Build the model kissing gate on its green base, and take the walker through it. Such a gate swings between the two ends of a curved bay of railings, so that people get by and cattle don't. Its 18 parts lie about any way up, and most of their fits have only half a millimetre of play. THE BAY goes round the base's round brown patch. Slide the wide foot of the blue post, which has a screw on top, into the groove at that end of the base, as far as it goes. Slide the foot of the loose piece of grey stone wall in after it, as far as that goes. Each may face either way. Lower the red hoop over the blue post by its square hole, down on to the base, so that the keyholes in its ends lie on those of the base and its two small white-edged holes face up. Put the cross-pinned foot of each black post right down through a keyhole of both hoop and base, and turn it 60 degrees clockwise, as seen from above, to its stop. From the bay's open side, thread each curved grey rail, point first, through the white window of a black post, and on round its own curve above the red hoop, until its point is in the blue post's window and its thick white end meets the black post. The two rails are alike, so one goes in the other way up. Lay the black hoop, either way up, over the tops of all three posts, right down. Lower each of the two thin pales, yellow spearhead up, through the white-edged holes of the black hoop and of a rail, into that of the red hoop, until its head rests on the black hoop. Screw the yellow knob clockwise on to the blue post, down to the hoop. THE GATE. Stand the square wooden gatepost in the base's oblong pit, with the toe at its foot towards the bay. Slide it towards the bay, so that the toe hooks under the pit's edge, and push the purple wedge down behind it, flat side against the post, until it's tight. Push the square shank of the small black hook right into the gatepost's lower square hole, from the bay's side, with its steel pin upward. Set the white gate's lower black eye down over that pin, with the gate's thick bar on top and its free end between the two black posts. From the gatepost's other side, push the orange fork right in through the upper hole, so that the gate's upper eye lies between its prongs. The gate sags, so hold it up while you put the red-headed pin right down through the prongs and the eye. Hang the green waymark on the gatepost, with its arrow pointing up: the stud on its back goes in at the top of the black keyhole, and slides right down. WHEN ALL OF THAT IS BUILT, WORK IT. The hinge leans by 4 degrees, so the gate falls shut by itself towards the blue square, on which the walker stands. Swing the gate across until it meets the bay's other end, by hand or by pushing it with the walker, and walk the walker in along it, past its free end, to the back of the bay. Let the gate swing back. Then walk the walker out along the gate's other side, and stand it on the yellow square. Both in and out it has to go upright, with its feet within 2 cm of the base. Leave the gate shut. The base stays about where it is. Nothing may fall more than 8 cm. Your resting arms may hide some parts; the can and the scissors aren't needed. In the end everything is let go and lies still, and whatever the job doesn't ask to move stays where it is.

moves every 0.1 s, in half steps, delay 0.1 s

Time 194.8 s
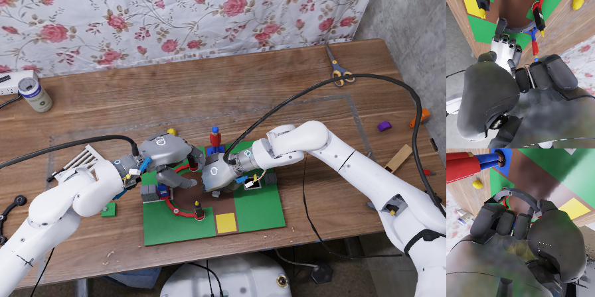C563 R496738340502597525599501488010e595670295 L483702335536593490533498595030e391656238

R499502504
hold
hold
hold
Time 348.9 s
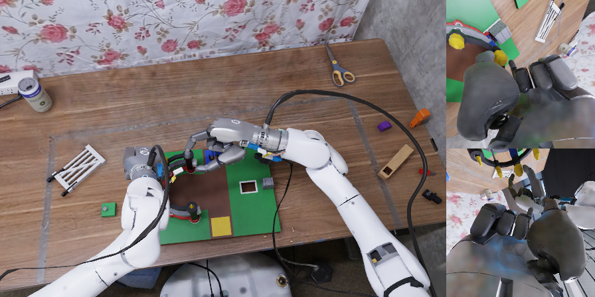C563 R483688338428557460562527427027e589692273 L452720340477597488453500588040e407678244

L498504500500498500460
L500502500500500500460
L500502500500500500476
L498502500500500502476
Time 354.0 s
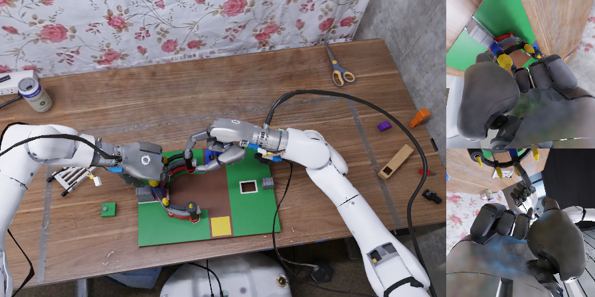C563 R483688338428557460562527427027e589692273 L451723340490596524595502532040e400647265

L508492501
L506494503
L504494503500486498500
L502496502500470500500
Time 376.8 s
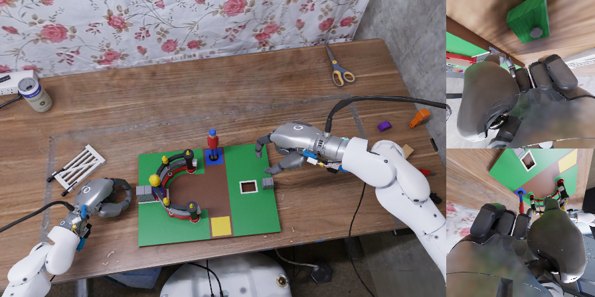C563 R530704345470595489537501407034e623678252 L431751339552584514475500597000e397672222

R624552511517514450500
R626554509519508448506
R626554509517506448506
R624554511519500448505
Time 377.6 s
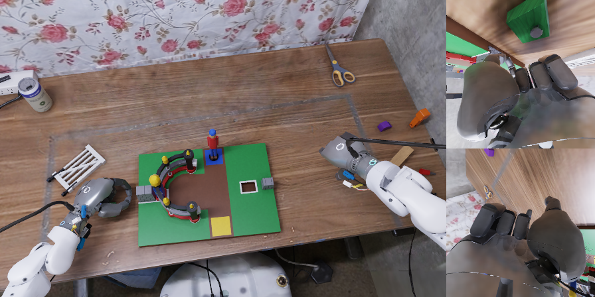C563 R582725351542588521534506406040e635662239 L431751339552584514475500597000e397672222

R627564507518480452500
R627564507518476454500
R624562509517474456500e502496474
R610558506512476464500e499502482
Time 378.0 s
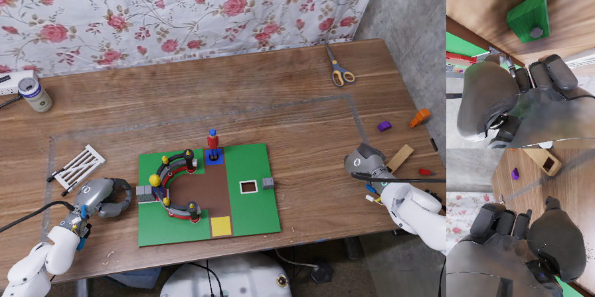C563 R607736355563564544551507414040e637658233 L431751339552584514475500597000e397672222

R597554504509478469500
R576542507508482477500
R562536506505486483500
R541524509504490488500
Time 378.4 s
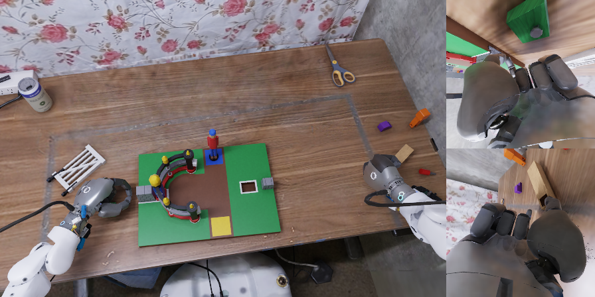C563 R623744357567548557564503423040e637659231 L431751339552584514475500597000e397672222

R527516509501496494500
R511508506e496514499
R503500505e497512495
hold
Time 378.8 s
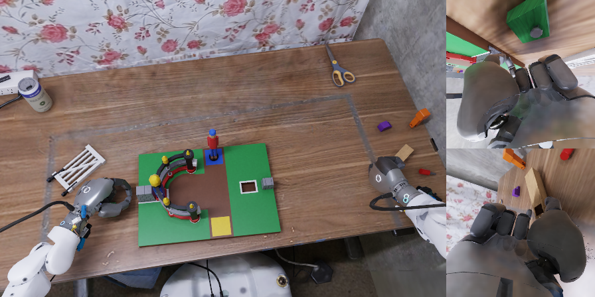C563 R629748358567543561567500426041e636660233 L431751339552584514475500597000e397672222

R501494504
R500496502
hold
hold
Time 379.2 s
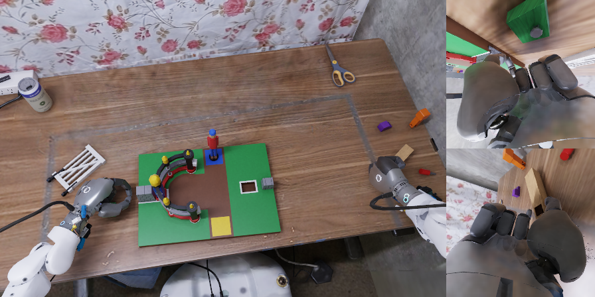C563 R629748359567543561567500426041e636661232 L431751339552584514475500597000e397672222

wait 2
R503502507
R506504513500498500500
R515508519
R521514520
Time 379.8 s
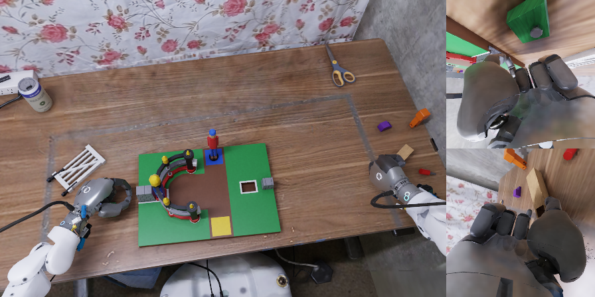C563 R630748361566543561568501426041e636661234 L431751339552584514475500597000e397672222

R523516520
R519516519
R517514517
R516512515
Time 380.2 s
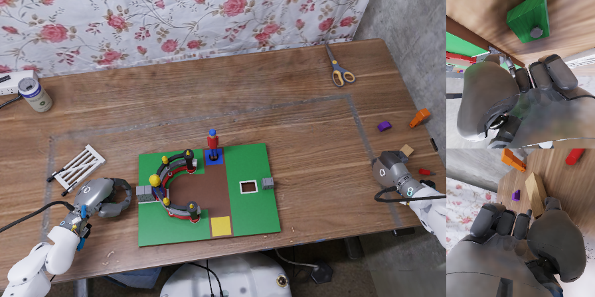C563 R634750365566543562568501427041e635663237 L431751339552584514475500597000e397672222

R512512510
R511510508
R506508503
R502504500
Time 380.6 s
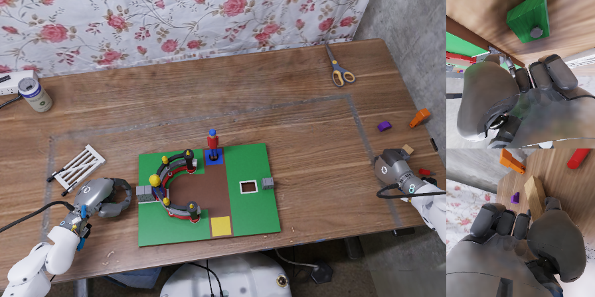C563 R636752367566543562568501427041e634665239 L431751339552584514475500597000e397672222

hold
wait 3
R500504498
R503506496
R503504496498500500460
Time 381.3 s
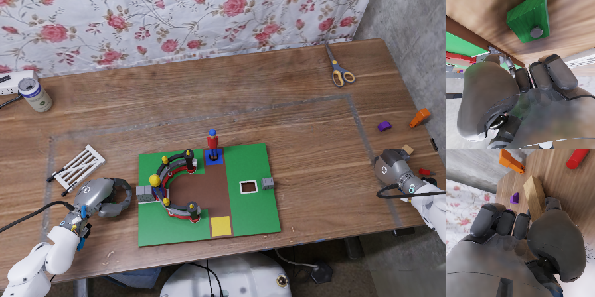C563 R636752367566543561568500427041e634665240 L431751339552584514475500597000e397672222

R500502498500500500460
R500500500500500500475
R500500500500500500475
R500500500500500500475
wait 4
R500486500 L498484500498502500500
R500472500 L496466497
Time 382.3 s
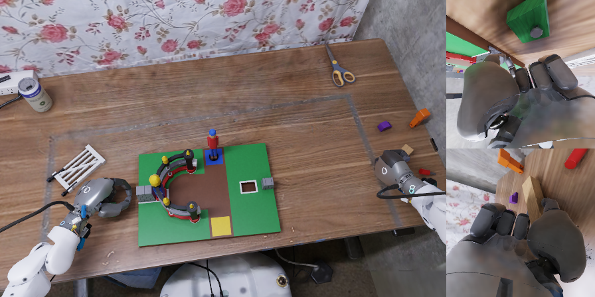C563 R636753366566544561568500427028e634664239 L431751339552584513475500597000e396671222

R500452502502500502490 L491426490505510497500
R497438504501502504490 L491398480508518491500
R480424501501514518490 L509382471512530488500
R462412500501524533490e504498464 L535380463516540487500
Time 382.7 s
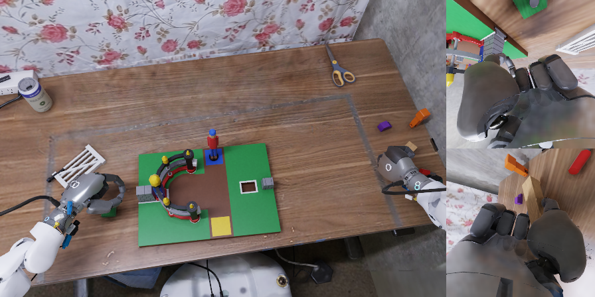C563 R635744365566547559566502425028e636660237 L430735336557581511484498599000e392664221

R436404497498532546490e496514461 L572400468520544489500
R422402495497538554490 L595418477522540491500e511522520
R406406494494534558490 L622438484519538493500e519536521
R398414493492532560490 L630448489519534495500
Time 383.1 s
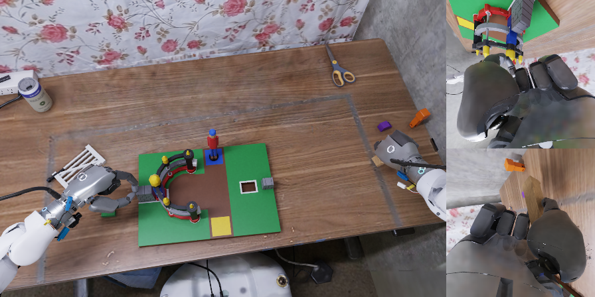C563 R621729363557572540541517410028e635663231 L446716329565576502514486598000e392663224

R388422493490526559490 L637456495517530495500
R378428492488520557490 L638462497517526497500
R374440487487514553490 L630476498514522500500
R367452486489508551490 L620480498512520500500
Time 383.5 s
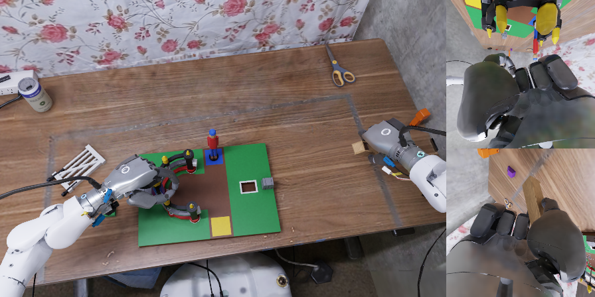C563 R598715359527594523515519403028e632670231 L473709328566575498532474591000e397670230

R363466483490504547490 L595486500510516500500
R361474481490500545490 L577492501506512499500
R360486478491496541490 L550498502504506501500
R360494478493494539490 L536500500
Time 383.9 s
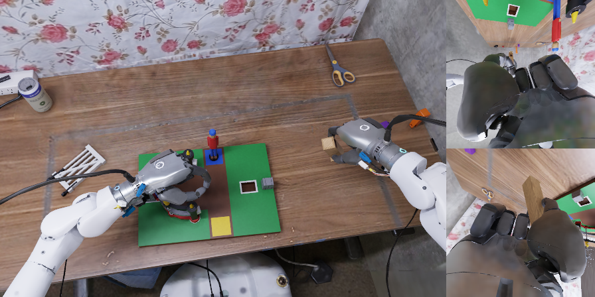C563 R571709356495599514506515401028e626677233 L490707328566575497541468586000e402676235

R358508476492494537490 L518502499
R358518476492492535490 L509502497
R362534477490492533490 L504502499
R368548476486492532490 L504502499
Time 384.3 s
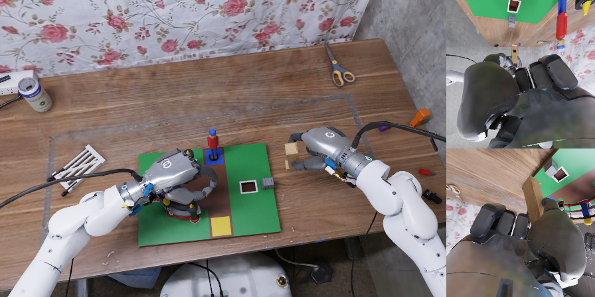C563 R543711351469595508506511401028e618686235 L493706328565576497541468585000e403677236

R392564480485494526490 L504502499
R412570483484494522490 L504502499
R443568488487496514490
R464560494492498509490
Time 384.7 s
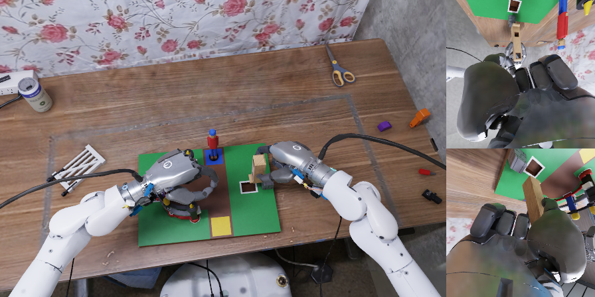C563 R523724348453588498509502400028e610693237 L494707328565576497541468585000e403677236

R484544499
R494532501e501500506
R498512502e505496505
hold
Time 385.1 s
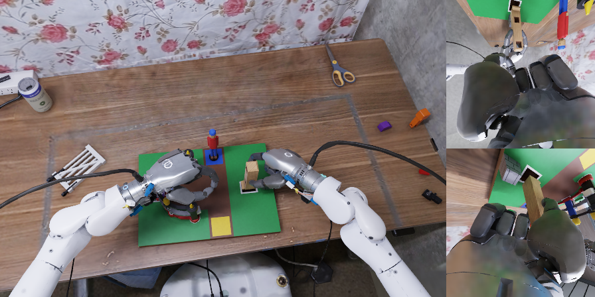C563 R520732347450587495509500400028e607695237 L494707328565576497541468585000e403677236

hold
hold
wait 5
R502504500
R502506498
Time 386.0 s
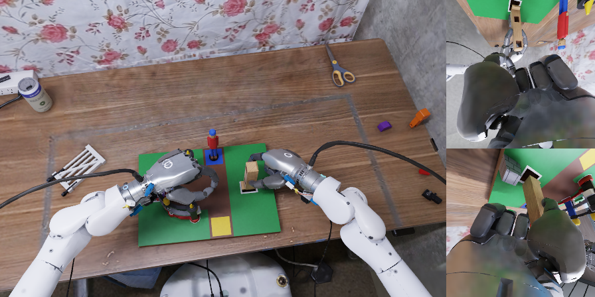C563 R520732347451587495510500400028e608694238 L494707328565576497541468585000e403677236

R505512497502502500490
R505516497
R505518495500502502490
R503512496
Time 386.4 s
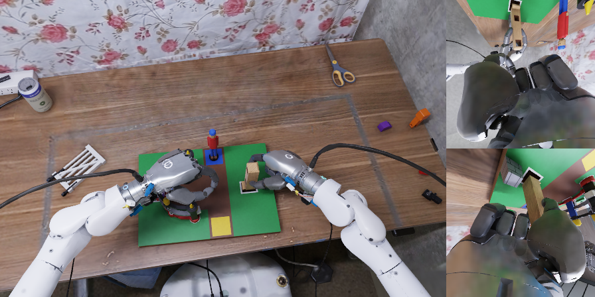C563 R521734347450587497509502400028e608694237 L494707328565576497541468585000e403677236

R503508496
R502504498
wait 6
R500504500
R500506500
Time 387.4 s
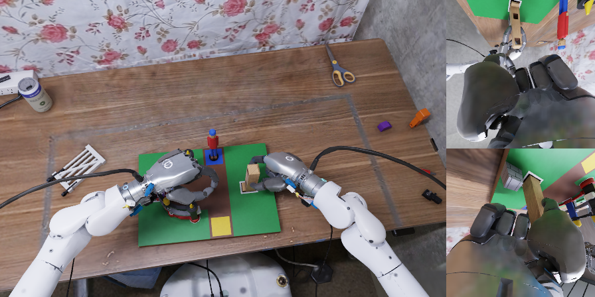C563 R521735347450586497508502400028e608694236 L494707328565576497541468585000e403677236

R500510500
R498512498
R498514498
R498516498
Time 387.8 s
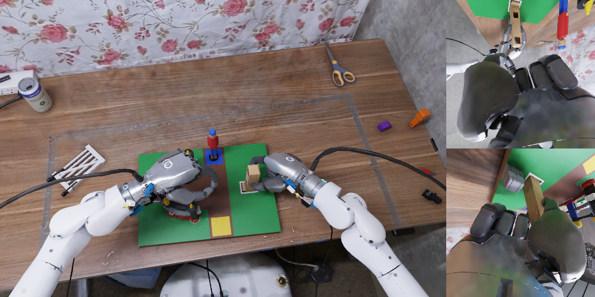C563 R521736347449586497508502400028e608695236 L494707328565576497541468585000e403677236

R498514498
R498514500
R498514500
R498512500
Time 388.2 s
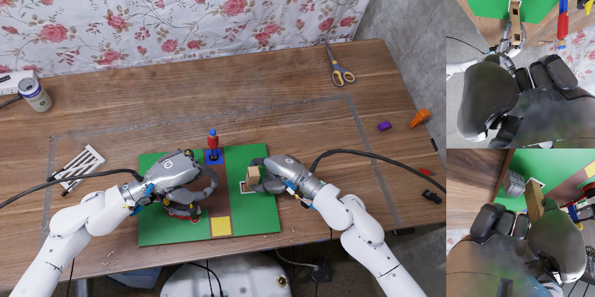C563 R521739347449586497508502400028e607695236 L494707328565576497541468585000e403677236

R498506500
hold
hold
R498504498
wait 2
R496502497502500502490
R494502499
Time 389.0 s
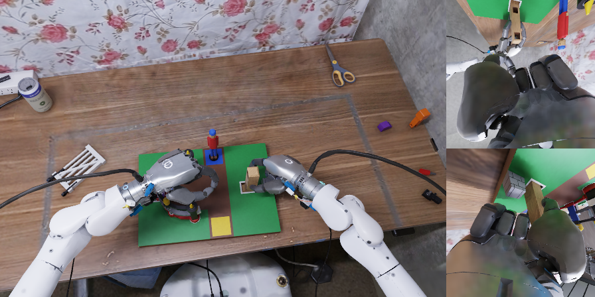C563 R521740347449586498508502400028e607695236 L494707328565576497541468585000e403677236

R492502499499500504490
R490502498499500506490
R490502498499500506490
R490502496499500506490
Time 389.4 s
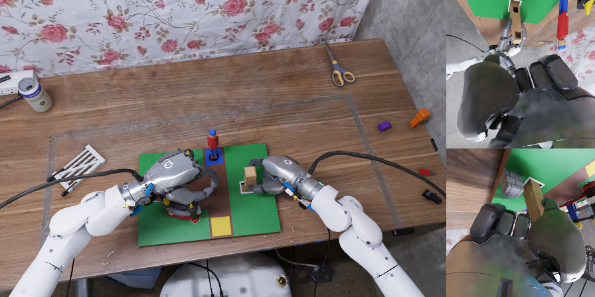C563 R520739347446584498508503400028e606695236 L494707328565576497541468585000e403677236

R492504497497500506490
R492504497497500506490
R496504497
R499504496
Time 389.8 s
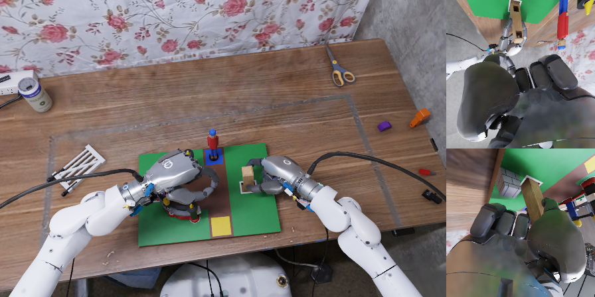C563 R519739347443582498508503400028e606696236 L494707328565576497541468585000e403677236

R499504496
R499504496
R499504496
R500504498
R500504498
R500504498
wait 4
R500504498501500506490
R501504496504500513490
R501506496503502519490
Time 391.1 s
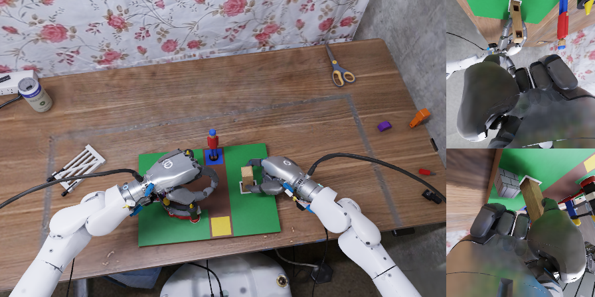C563 R518739347441581498508503400028e605696236 L494707328565576497541468585000e403677236

R502506498500502524490
R502504500499500516490
R502502500499500506490
R500500500499500504490
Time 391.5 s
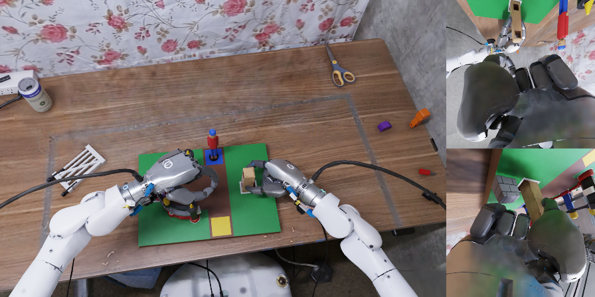C563 R518740346431572499507506400028e604697236 L494707328565576497541468585000e403677236

R500500500499500508490
hold
hold
hold
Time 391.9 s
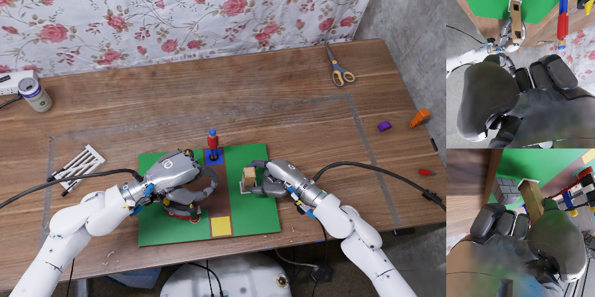C563 R518740346428569499506505400028e603697236 L494707328565576497541468585000e403677236

hold
R498502500500498500520
R500502500500498500520
R500500500500500498515
hold
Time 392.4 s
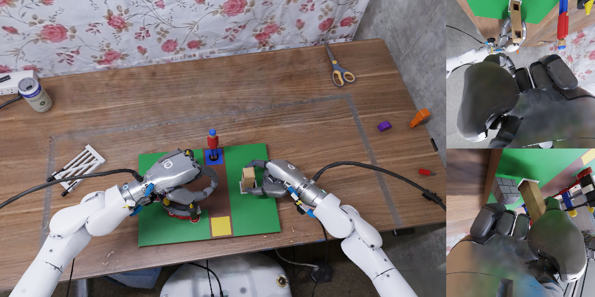C563 R518740346428569499507505400040e603697236 L494707328565576497541468585000e403677236

hold
hold
hold
R506494499
R512488500
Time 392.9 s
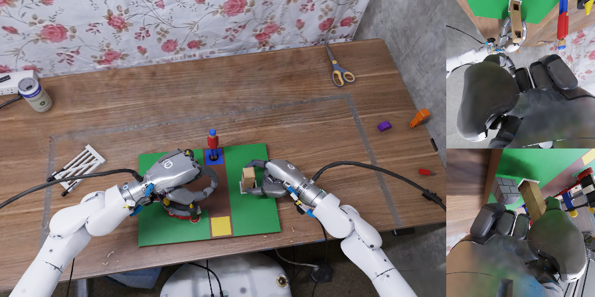C563 R518740346428570499507505400041e604697236 L494707328565576497541468585000e403677236

R518482501
R525474508
R533464512
R535458512
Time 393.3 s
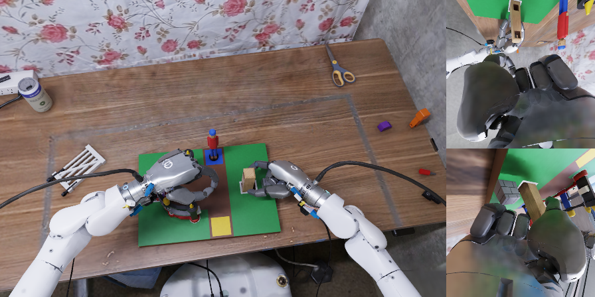C563 R521739345429570497508503400042e605696235 L494707328565576497541468585000e403677236

R530464513
R520474512
R512482510
R507484509
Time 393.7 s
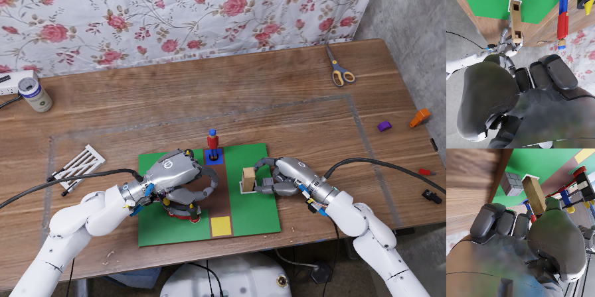C563 R525735345429570497507504400042e608694234 L494707328565576497541468585000e403677236

R507486509
R507488509
R507488509
R507488509
R503490507
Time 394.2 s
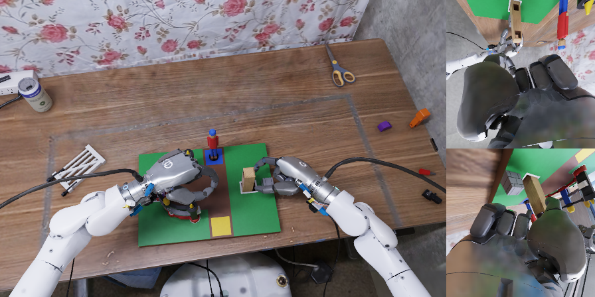C563 R525734346429570498507504400042e608694234 L494707328565576497541468585000e403677236

R501492504
R502496502
hold
hold
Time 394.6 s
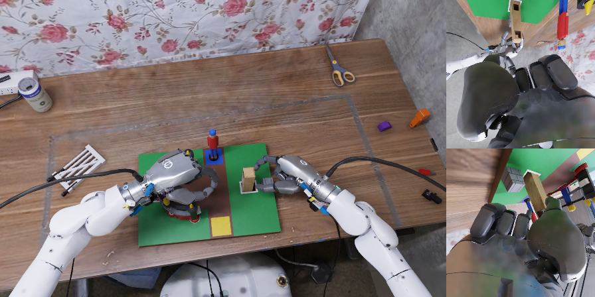C563 R526733346429570499507505400042e609694234 L494707328565576497541468585000e403677236

hold
R509490506501500496500
R517482509502498490500
R548484526507496473500
R573492539511496457500
R602496558514496443500
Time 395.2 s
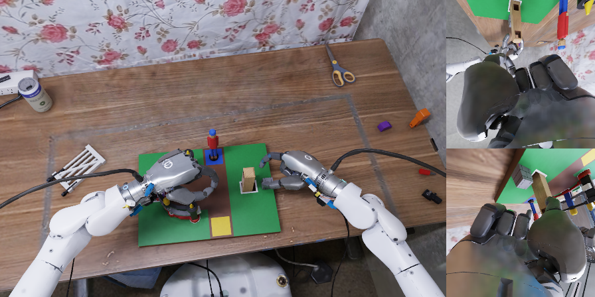C563 R532732349439579499510506401042e613691237 L494707328565576497541468585000e403677236

R611500561515494438500
R619502567517494438495
R617508566515494438495
R619514565515494438500
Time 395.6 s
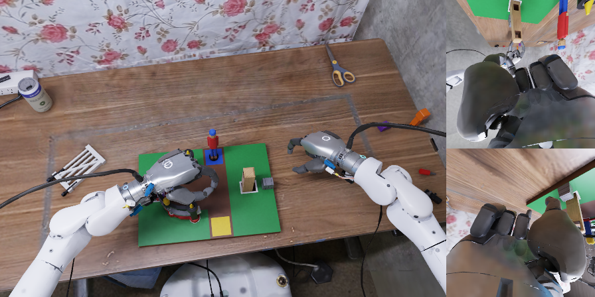C563 R552733360474596506517510402042e621682244 L494707328565576497541468585000e403677236

R613518562514494440500
R612522559512494439500
R612524559510494439500e512460549
R614524560510494439500e504466547
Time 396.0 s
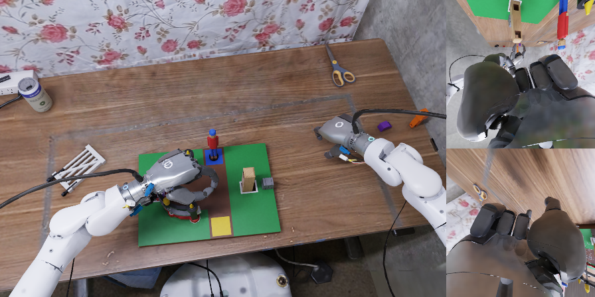C563 R580737375524596517527511404040e626672255 L494707328565576497541468585000e403677236

R614526558512494439500
R606528554510494443500
R603530552509494445500
R588526545510494453500
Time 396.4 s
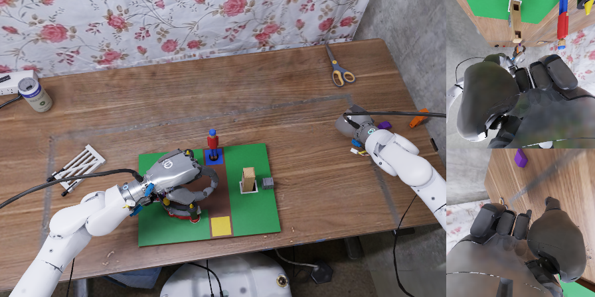C563 R605741387561574527534506406040e626668263 L494707328565576497541468585000e403677236

R573528537507496461500
R558526528505498470500
R547522524504498478500
R530518515502498488500
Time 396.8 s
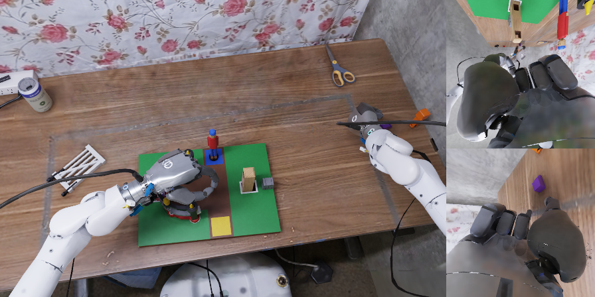C563 R620745395578554533538501408040e622670268 L494707328565576497541468585000e403677236

R517516509499500494500
R508510503
R500506500
R496504499
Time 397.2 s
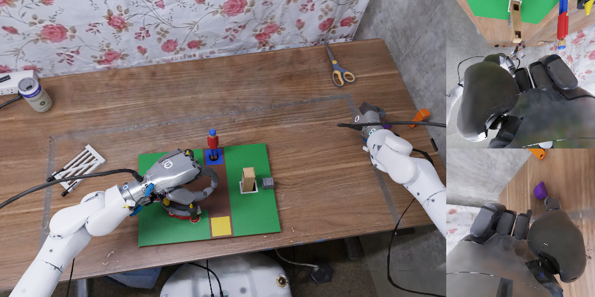C563 R624747397580550533538500408040e621670270 L494707328565576497541468585000e403677236

R496504499
R496504499
R498504498
hold
hold
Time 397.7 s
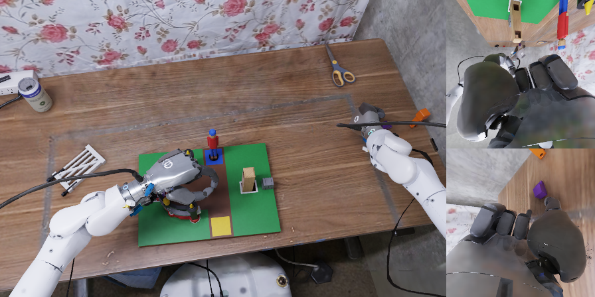C563 R624747397580550533538500408040e621671270 L494707328565576497541468585000e403677236

hold
R512508502
R523514506502500502500
R533518510
R536520512
R533518512
